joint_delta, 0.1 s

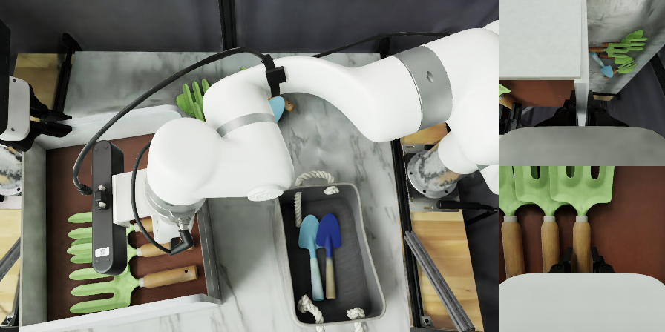R joints 18 18 -99 -1 66 7, -190 66 344, -5 26 -97, 98 18 0, 22. L joints -27 -69 -30 25 69 -40, -40 244 395, 11 -63 -77, 98 18 0, 11. Camera -333 -72 1007, 34 0 -94, 1 -100 0

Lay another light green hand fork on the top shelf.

R500498503500499500509 L500500500500500500489
